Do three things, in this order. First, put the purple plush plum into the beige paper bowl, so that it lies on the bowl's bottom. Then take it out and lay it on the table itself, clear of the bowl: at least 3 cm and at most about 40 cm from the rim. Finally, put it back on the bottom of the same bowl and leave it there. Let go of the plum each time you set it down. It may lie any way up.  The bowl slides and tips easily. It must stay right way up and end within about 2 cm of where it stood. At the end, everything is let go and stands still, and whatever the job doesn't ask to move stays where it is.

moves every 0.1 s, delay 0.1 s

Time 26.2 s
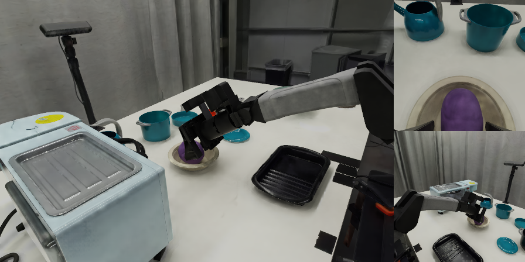C527 R496598412434557549559499581075

R537467469
R537478469499501501500
R533490473
R521506481497501498500
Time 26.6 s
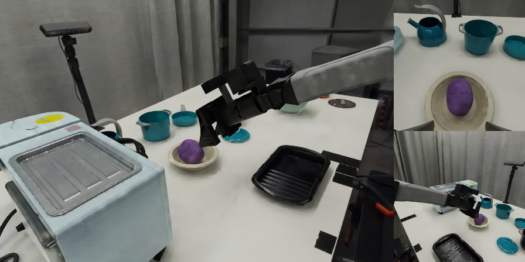C527 R507583405431551551559499581075

R511515488497501497500
R505519492497501497500
R504518493497501497500
R504516494497501497500
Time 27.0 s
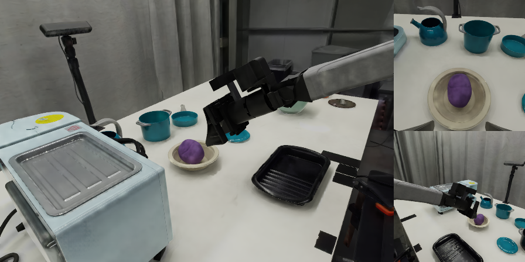C527 R509583403431552551559499581075

R504515494497501497500
R503513495497501498500
R502509497
R501506498
